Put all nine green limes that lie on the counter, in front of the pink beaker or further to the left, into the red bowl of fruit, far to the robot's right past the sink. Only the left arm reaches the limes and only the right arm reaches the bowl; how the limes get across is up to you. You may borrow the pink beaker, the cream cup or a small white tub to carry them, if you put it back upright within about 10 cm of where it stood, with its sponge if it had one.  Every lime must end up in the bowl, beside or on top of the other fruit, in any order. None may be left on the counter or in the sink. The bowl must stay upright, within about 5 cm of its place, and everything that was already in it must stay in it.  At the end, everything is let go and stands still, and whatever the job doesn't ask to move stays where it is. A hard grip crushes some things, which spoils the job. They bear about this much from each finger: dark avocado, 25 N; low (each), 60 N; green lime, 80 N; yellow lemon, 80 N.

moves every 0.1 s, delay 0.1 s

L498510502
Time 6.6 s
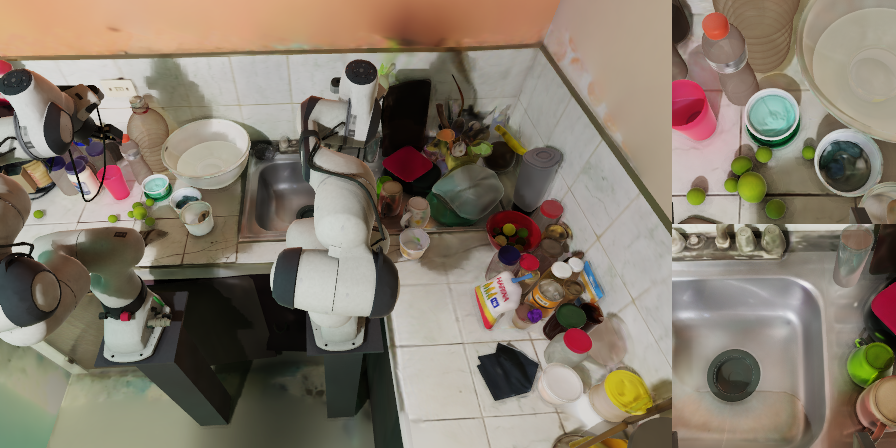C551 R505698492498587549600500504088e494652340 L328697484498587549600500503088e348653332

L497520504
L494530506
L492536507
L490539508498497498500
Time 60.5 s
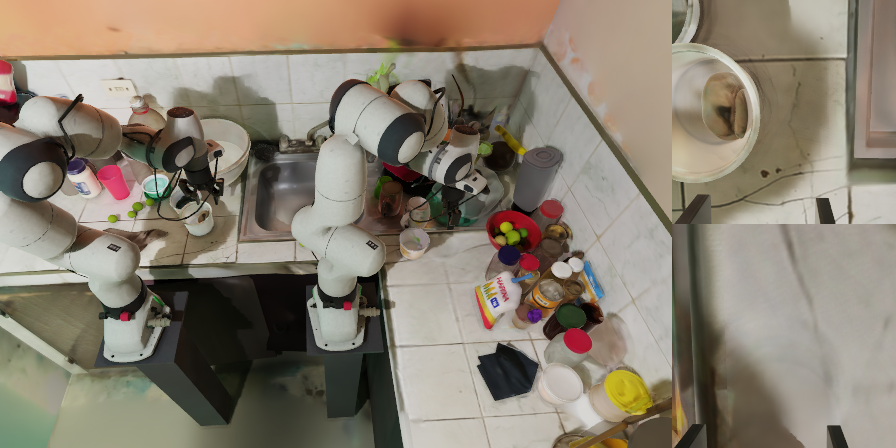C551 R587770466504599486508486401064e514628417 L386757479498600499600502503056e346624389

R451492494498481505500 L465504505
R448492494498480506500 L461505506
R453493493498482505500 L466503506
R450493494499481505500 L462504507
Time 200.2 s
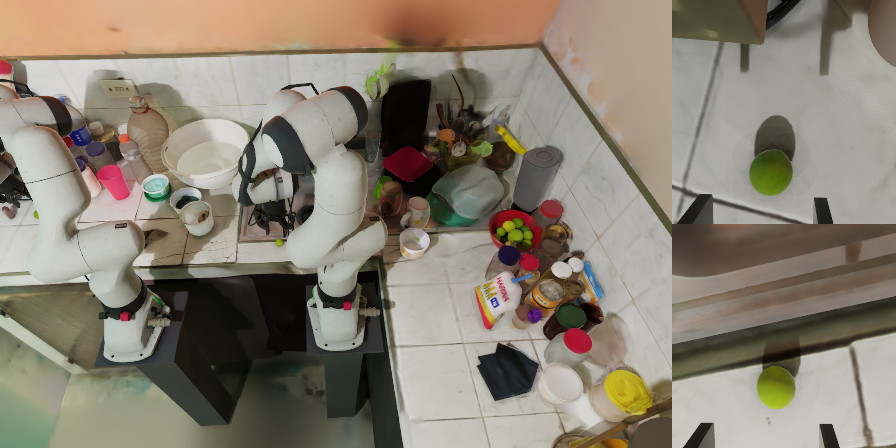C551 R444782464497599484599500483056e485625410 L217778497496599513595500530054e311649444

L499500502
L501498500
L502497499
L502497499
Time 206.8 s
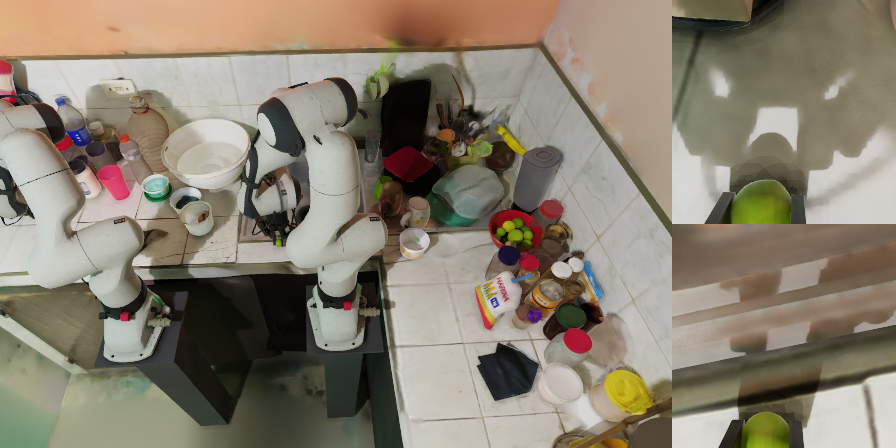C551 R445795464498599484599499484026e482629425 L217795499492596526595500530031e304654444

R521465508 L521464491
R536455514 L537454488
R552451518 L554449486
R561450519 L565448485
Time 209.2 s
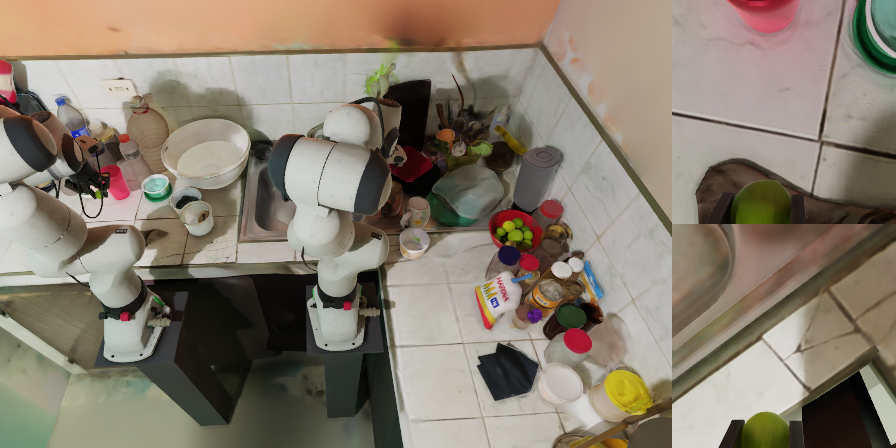C551 R521751471487598486581502441026e492627381 L299756486498599513597498523031e339624387

R546506508496513500490 L529499494495498501490
R553506508496516500490 L536500493495499501490
R544506508496512500490 L526498496496498502490
R547507508496512499490 L528498496496498501490
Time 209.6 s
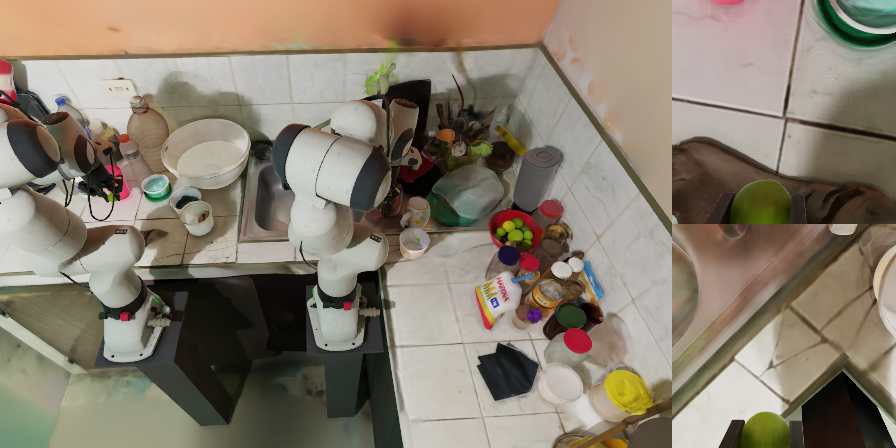C551 R532751470486598486572501431026e493626385 L310758484499600509598499521031e341625386

R549508507496514497490 L531499495496498501490
R553508507497516496490 L535500495496499501490
R558509506498517495490 L541500496496499501490
R562509506499518493490 L544500496496499500490
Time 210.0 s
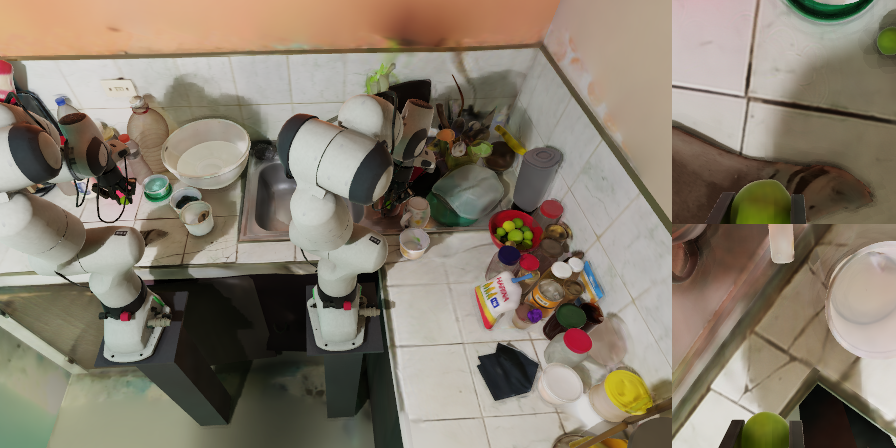C551 R542751469488598486561497421026e494625389 L320760482499600505598500519031e342625385

R559510506499517493490 L541500497497498500490
R559510505499517492490 L542500497497498499490
R560511505500517492490 L543501496497498499490
R557511505500515492490 L540500497497497499490
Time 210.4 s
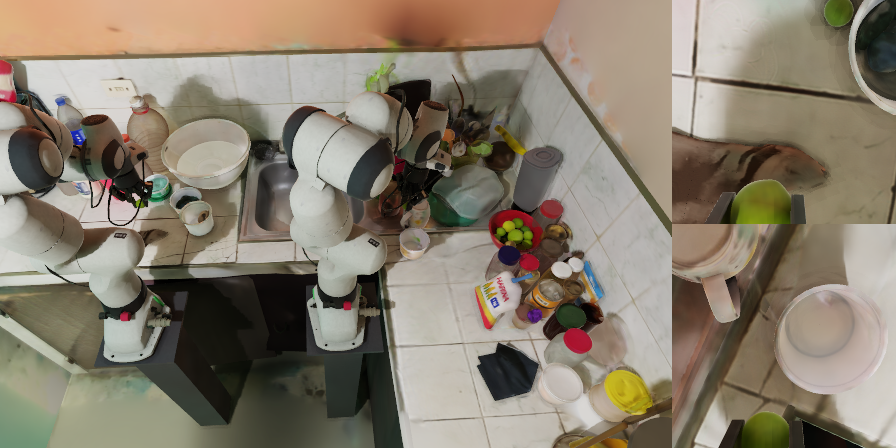C551 R556751468493599488545492411026e495625392 L333762481499600502599501516031e343625385

R559511504500515491490 L542500497498498499490
R561511503501516490490 L544501497
R558511503501515491490 L542501498
R560511502501515491490 L544502498499498500490
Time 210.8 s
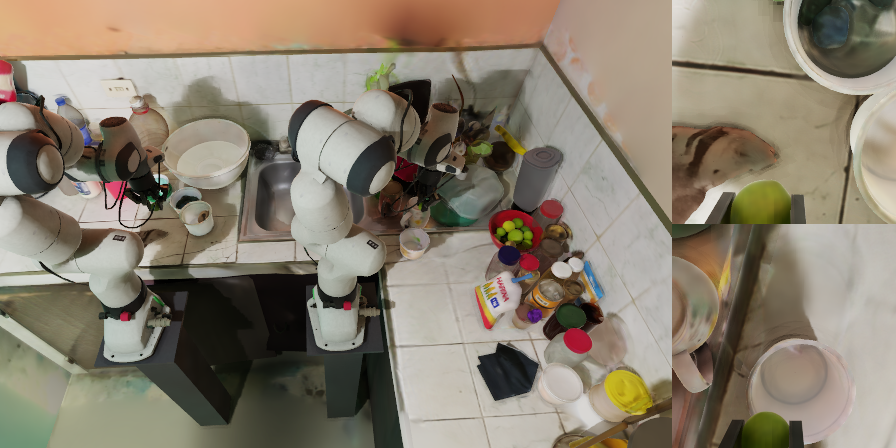C551 R569751467501600491529491405026e497624395 L346764478500600500599500514031e344625385

R562512502502515490490 L546502499
R563512502502515490490 L546503500500498500490
R564513501502514490490 L548505501500498499490
R564513500502514491490 L549507501500498499490
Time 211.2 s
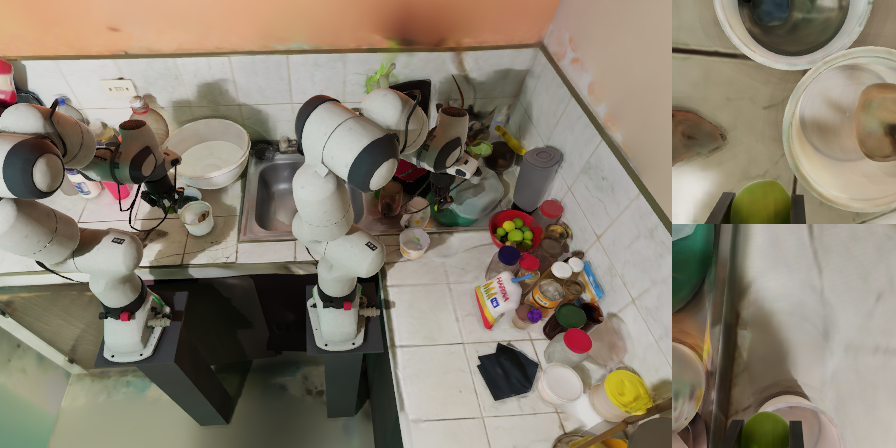C551 R582751465510599493513492401026e500624398 L359765476499600499599501512031e345625385

R566513500502513491490 L550509501500498499490
R552513501501509494490 L537508503
R553513501501508494490 L539508503499498499490
R556513501502509494490 L542508504
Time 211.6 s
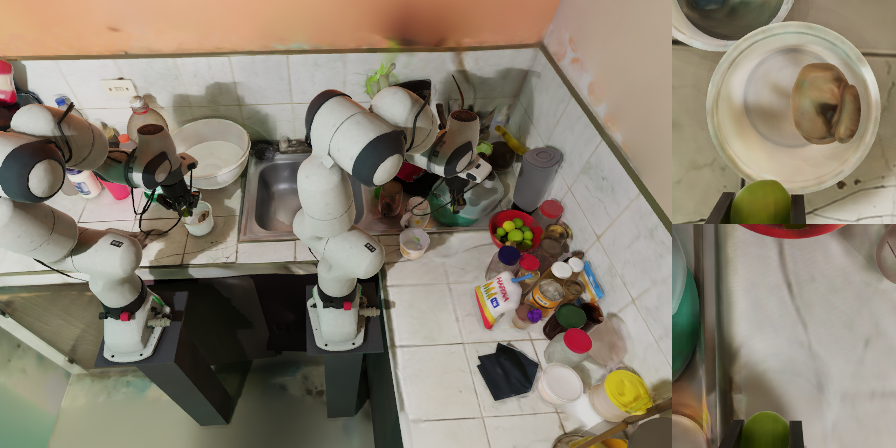C551 R594751464517599495501495400026e504624402 L370767474499600500600501510031e346624386

R563513500502510493490 L550509504499498499490
R553514499501507494490 L542507506
R555515499500506495490 L545507506
R558515500500505496490 L548508506499498499490
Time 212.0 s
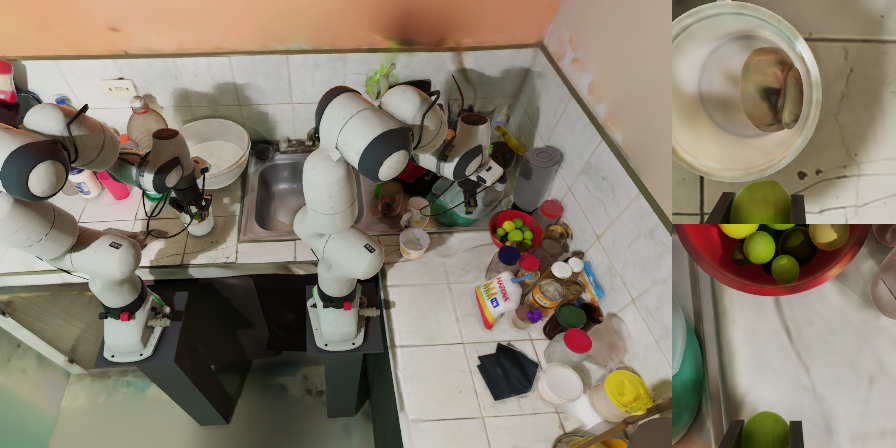C551 R605751464522598497492499400026e508625406 L380768472499600501600501508031e348624390

R564514500500506496490 L554509505
R554515500500504497490 L544508505498498499490
R554517502500503498490 L546508505498498499490
R555518503 L548509505498497498490
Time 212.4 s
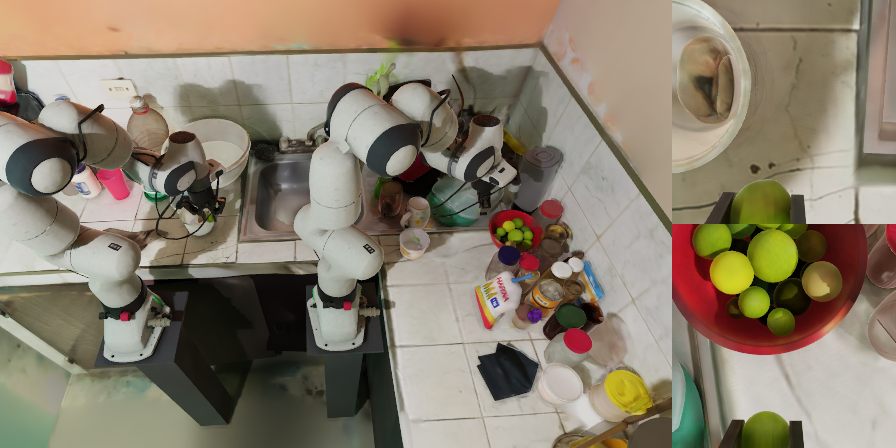C551 R616751463525597496487500401026e513626411 L391770471499600501600501506031e350624394

R560517504 L555510504498498499490
R551517503 L545508504498497499490
R540517502 L547509504498498499490
R527518502 L548510505
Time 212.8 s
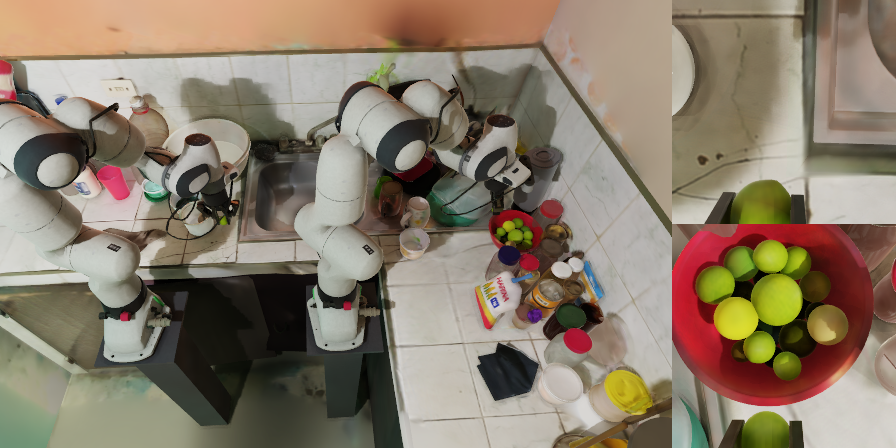C551 R627751463526596496485500401026e518628415 L402772470500600500600500506031e353625400

R519516502 L553511505500499500490
R517515502 L543509506
R516514502 L545510505
R515515501 L547511505
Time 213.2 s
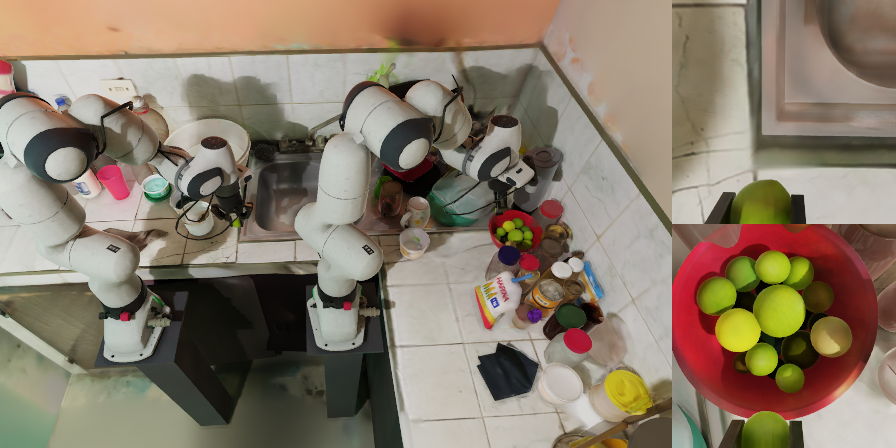C551 R629751464526597497485501401026e520629417 L413773468500600500600500504031e357626406

R511515499 L553511504499498500490
R506514499 L544510505
R502510499 L547511505
R499504500 L548511505499499500490
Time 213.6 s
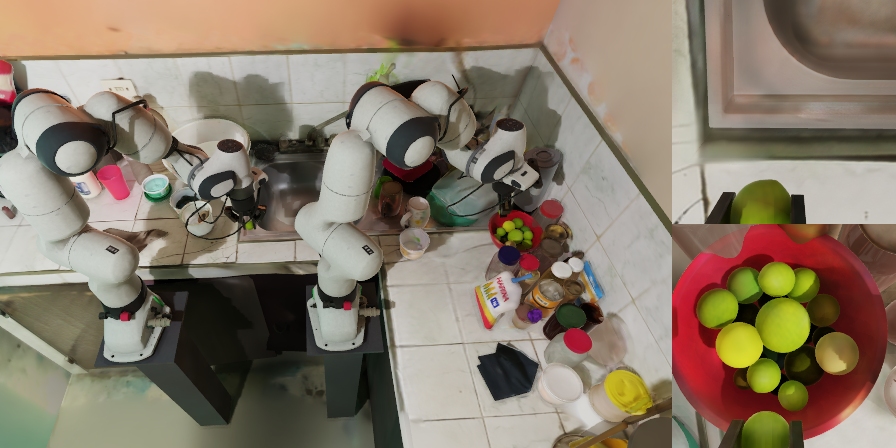C551 R632756463525597496487500401026e523631420 L424775467500600500600500504031e360628412

R498499500 L554512504
R497496500 L544510504
R497496500 L545511503
R496496500 L546512504499497501490
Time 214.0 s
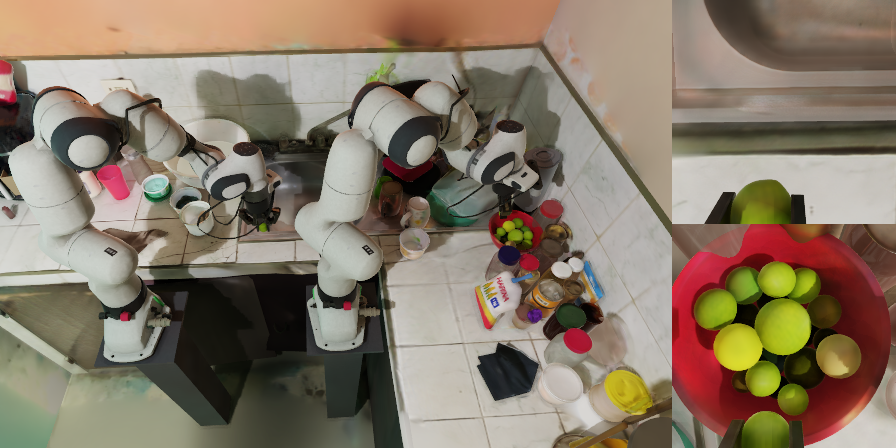C551 R633756464525597496487499401026e524632421 L436777466502600500600498502031e365630418

R496496499 L550512504499497502490
R496496499 L540511505499497502490
R496496499 L538511506499497502490
R496497499 L534511508500497502490
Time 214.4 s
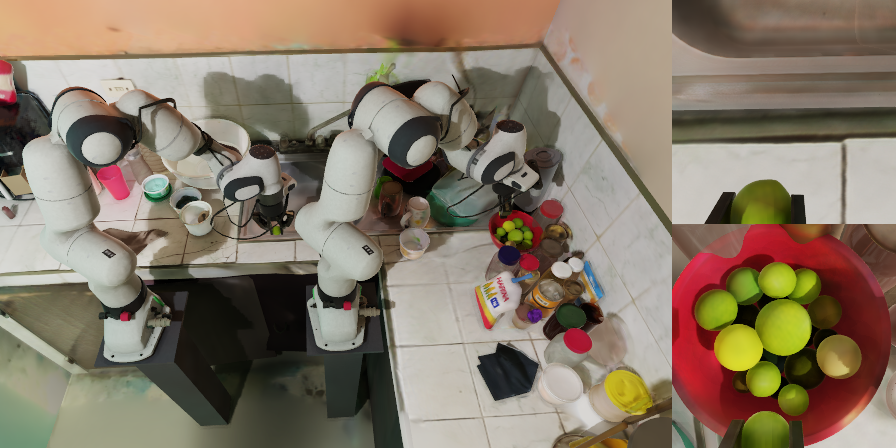C551 R633756464526597496487500401026e524631421 L447778464502600499600498502031e369633423

R496498499 L532511509500497502490
R495499499 L530510509500497502490
R495501498 L526510509500497503490
R495501498 L522509509501496503490
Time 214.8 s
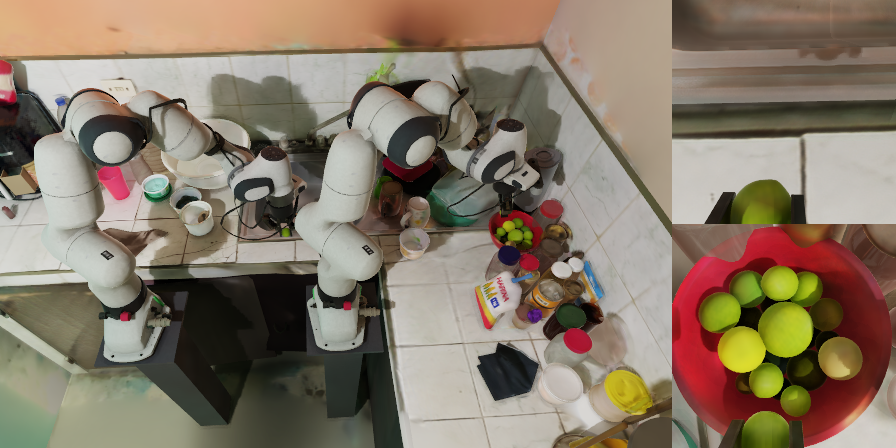C551 R633755464526597497487500401026e524631420 L454780463502600499600498501031e373636426

R496501499 L519508510501496503490
R497501499 L516508510501496502490
L514507510501497502490
L514507510501497502490
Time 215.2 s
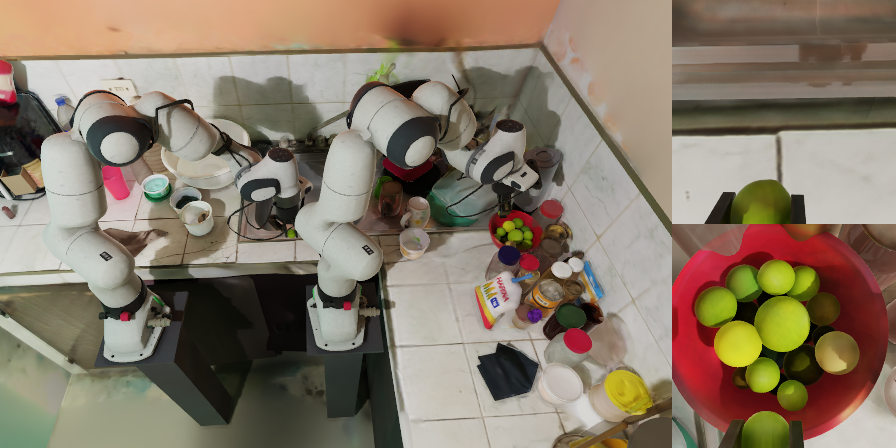C551 R632755463525597496487500401026e523631420 L458780463502600498600498502031e375638427

L515507510501497502490
L514507510501497502490
L511507510501497503490
L508507510501496503490
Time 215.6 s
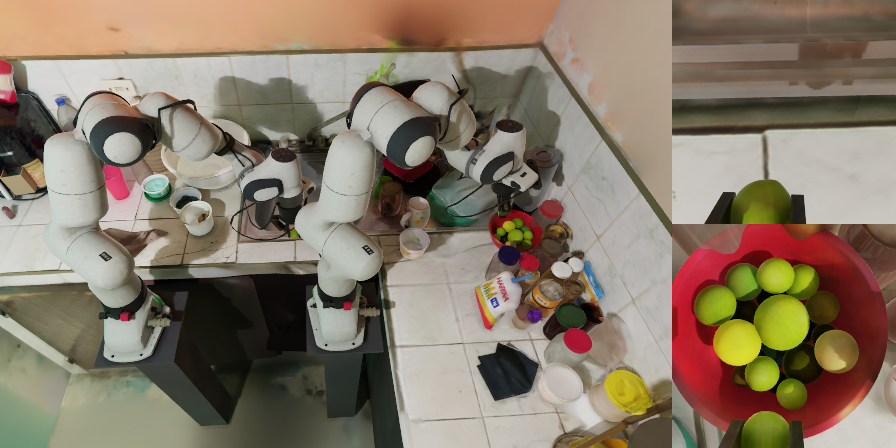C551 R631755463525597496487500401026e523631420 L460781462502600498600498502031e376639428

L507507510501496503490
L506506510502497502490
L506506510502497502490
L506506509501497502490
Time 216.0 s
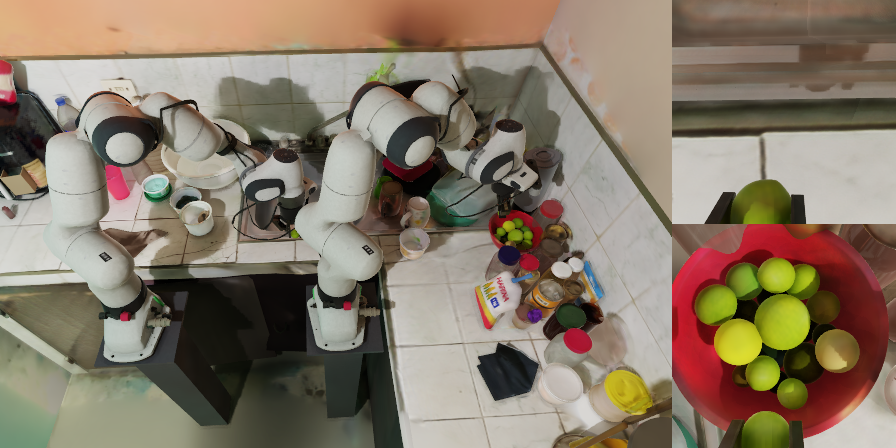C551 R631755463525597496487500401026e523631420 L461781463501600499600499503031e377640429

L505504506
L504503503
L502501501
hold
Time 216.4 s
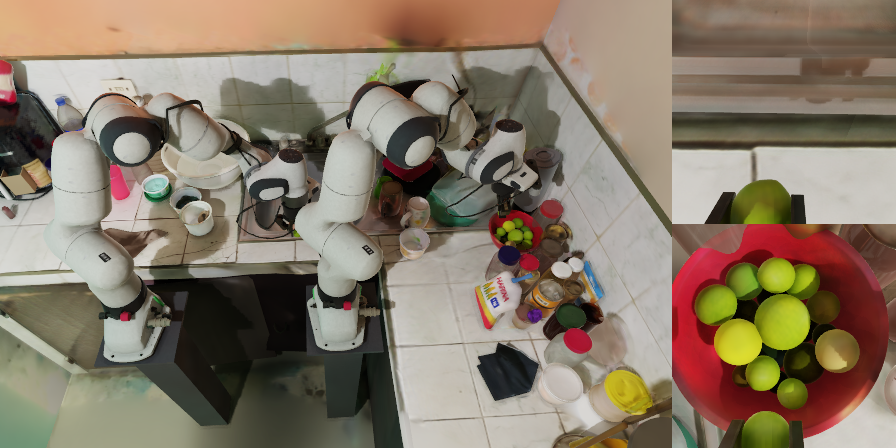C551 R631755463525597496487500401026e523631420 L462783465500600499600500505031e379641430

L498497499
L498497499
L498497499
L498497499
L498497500
L498497500
L498497500
L497497500
L497498499
L497499499
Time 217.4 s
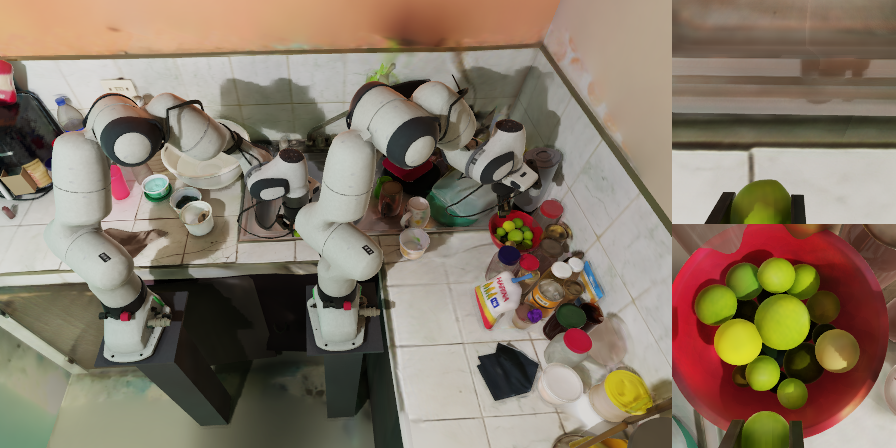C551 R631755463525597496487500401026e523631420 L462782465500600499600500505031e379641431

L498500498
L498501498
L498501499
hold
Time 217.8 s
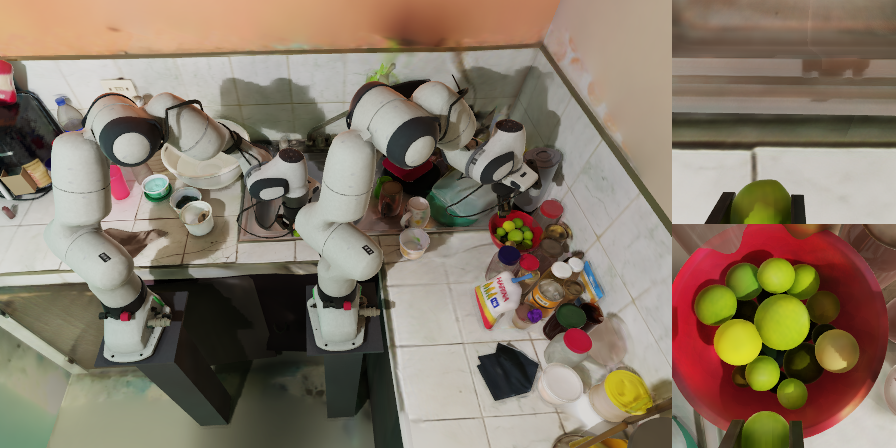C551 R631755463525597496487500401026e523631420 L462782465499600499600501505031e379641430

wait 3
R509503496498504499490 L501505500
R518507492496508499490 L501511500
R526510489494512498490 L501516500
R534514488492514497490 L502520501
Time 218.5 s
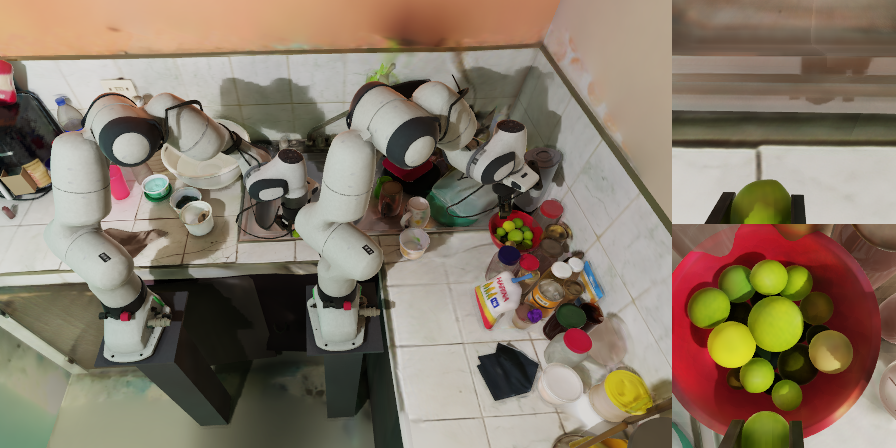C551 R633755461524597495482499402026e524632421 L461783465499600499600501505031e379641430

R539519488491515496490 L504523501
R541522488490515496490 L506526500
R542524488490515496490 L507526500
R542524488490515496490 L508526500
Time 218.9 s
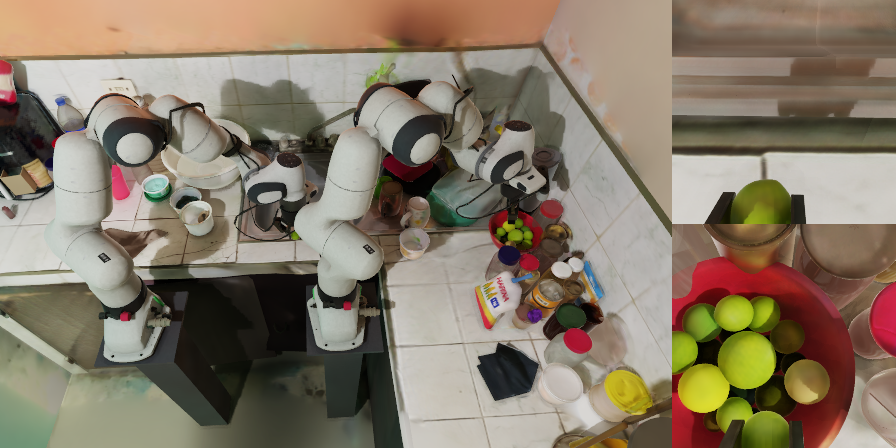C551 R640758457524596485469493405026e529635426 L460787465499600500600501504031e380642431

R541524489490515496490 L508523501
R541525489490515496490 L508520502
R538528490489515496490 L509516502
R536531490489515496490 L509514503
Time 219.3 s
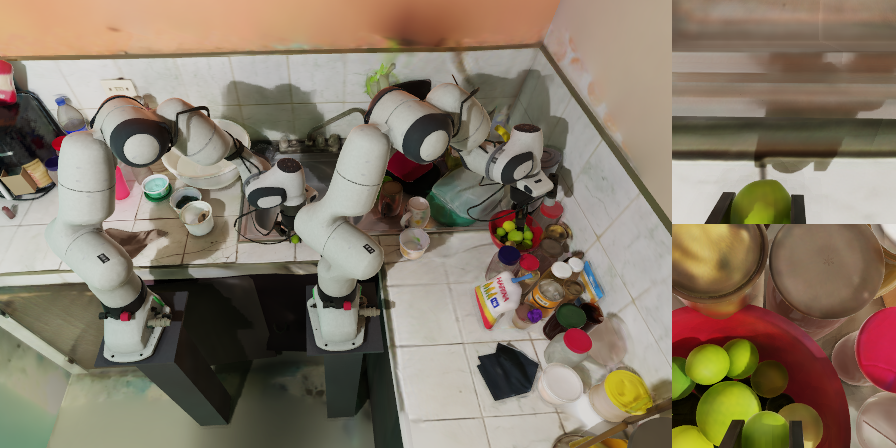C551 R648763453522594476455488411026e535641433 L459791464499600499600501504031e381644433

R529536493489515496490 L509511503
R524539495490515495490 L509510503
R519538498492510496490 L510509503
R515535500494506496490 L510509503
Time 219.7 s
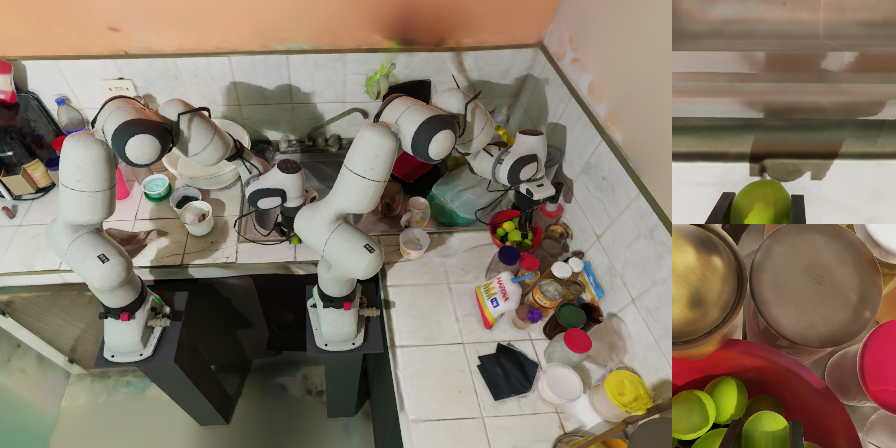C551 R653771451520592466444482419026e541649439 L459792464499600499600501504031e382645433

R512528499496504497490 L510509503
R511521499497503497490 L509509503
R511516500498502497490 L506507502
R510513500498502497490 L504505502
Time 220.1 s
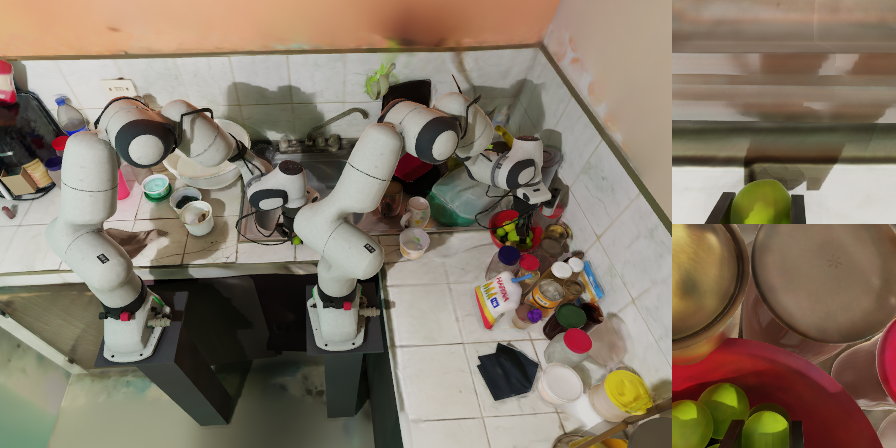C551 R653776451519591463442480421026e543653442 L461794465499600499600501505031e383646434

R510512500499502497514 L501501501500500500533
R509512500499502497514 L500498501500500500533
R509512500499501497514 L499497500500500500533
R509512501499501497508 L498497499500500500526
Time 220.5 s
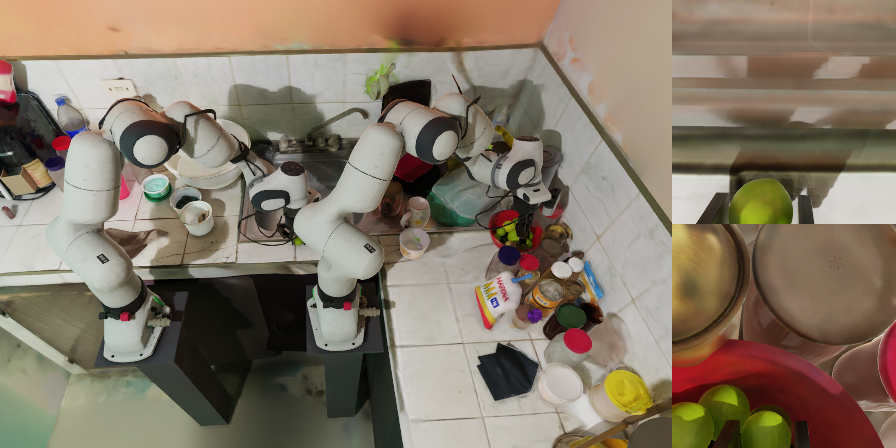C551 R654776451519591463442480421039e543653443 L462795465500600499600500505050e384647435

R509512501499501497500 L498497499500500500514
R509511501499501497500 L498497499
R507508500 L498497499
R505505500 L498497499
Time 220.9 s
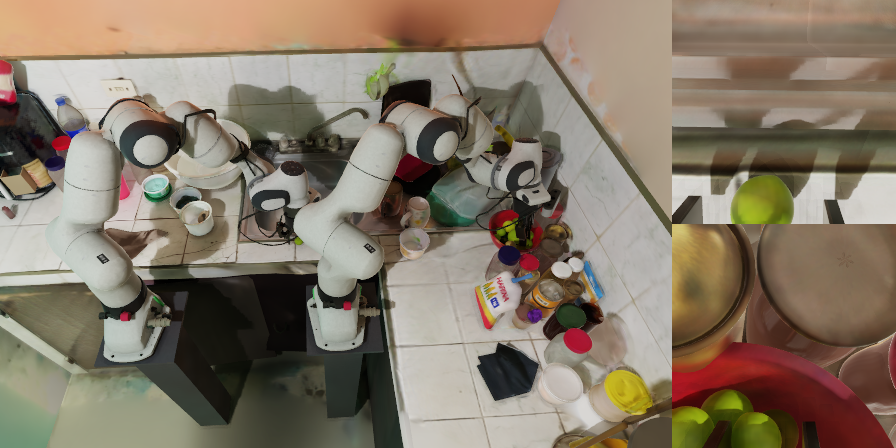C551 R655779451520590462441481422039e544655444 L462795465500600499600500505064e384647435

R503502500 L498497499
R502500500 L498497499
L497498499
R500498499 L497498498
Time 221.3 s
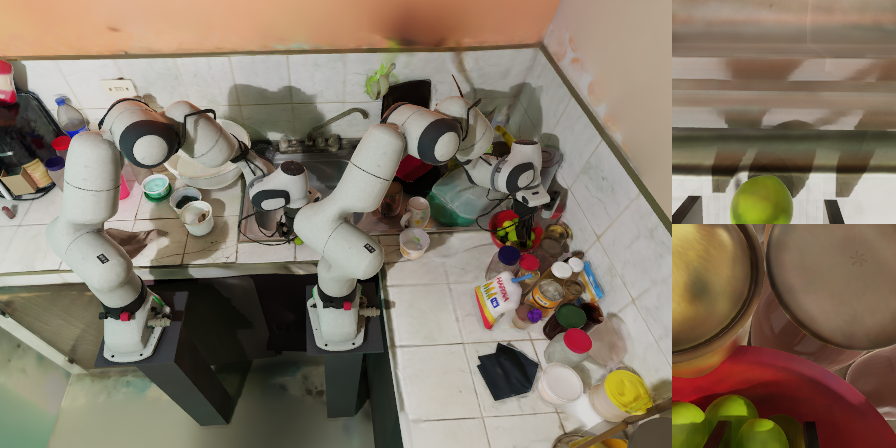C551 R656780451521590462441481422039e545656444 L463794465500600499600500505064e384647435

L497499498
R499487499 L496488498
R499475499 L497477498
R492469500501500502500 L487467501
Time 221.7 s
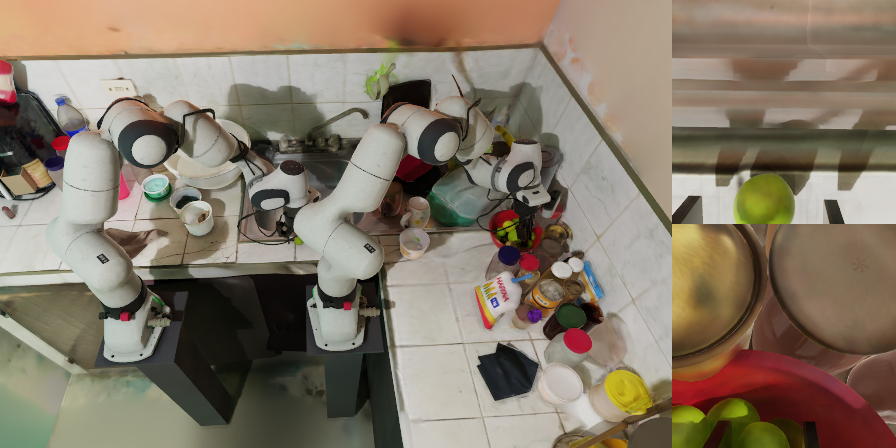C551 R657779451522590462441481422039e544655444 L462793465500600500600500504064e382645434

R483466500501501503500 L477461504
R474467500502500505500 L468461505
R465473500502500505500 L461465507
R457480499503499506500 L458468506
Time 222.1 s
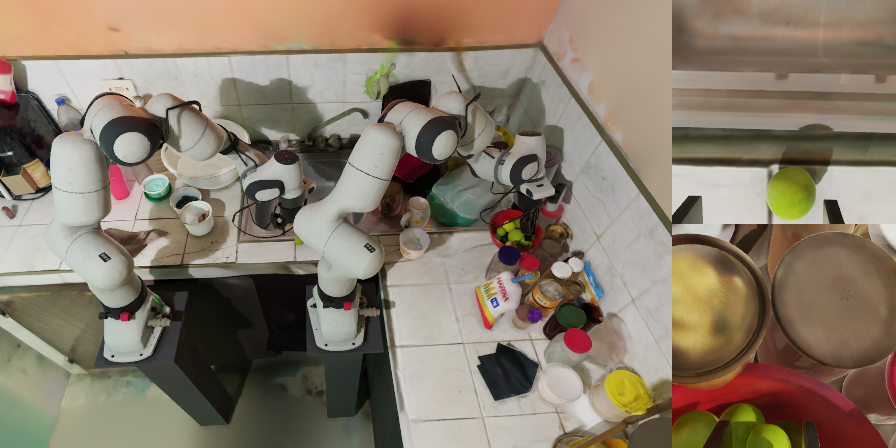C551 R657771452522590463440482422039e542652442 L456782468499600501600500506064e376639429

R457487497502499506500 L466477503
R449491497503497508500 L466479503498505499500
R442492498504496509500 L466479503498509499500
R441492499504495510500 L467480504498510499500
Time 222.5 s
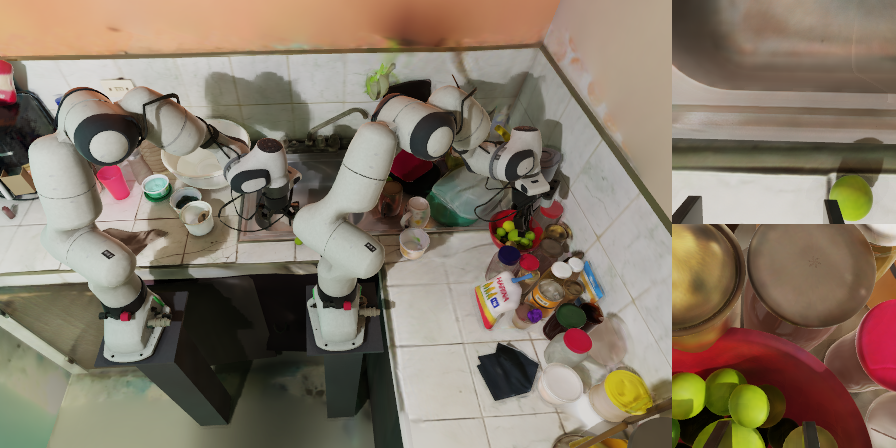C551 R648769453519592464441482421039e538647440 L445775471499600501600501503064e368633423

R436492501505491511500 L463479506498513499500
R434493503506488513500 L460479507498517499500
R436494503506488513500 L463481507498517499500
R434494504507487513500 L461483507498519499475
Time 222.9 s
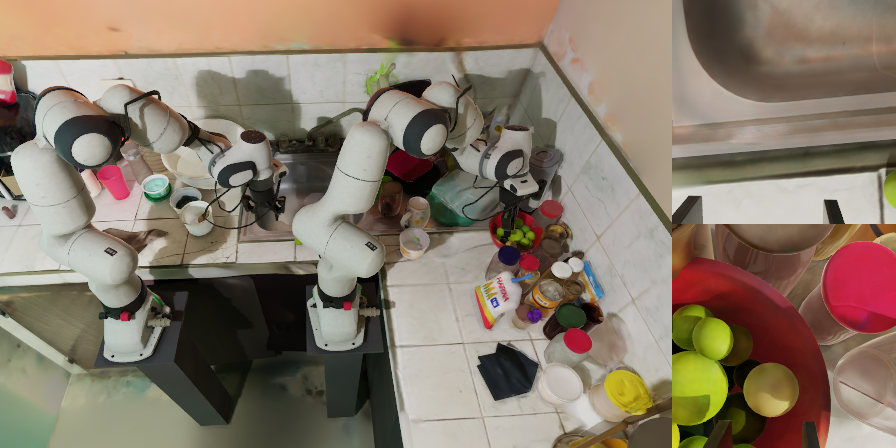C551 R635769454514594468448479417039e532641436 L433770474499600501599501490064e363629416

R433495506508486514500 L460484507498521499475
R440495506508487512500 L467487505498519499476
R439495508508486512500 L465489507499521499490
R437495509509485513500 L463490508499523498500
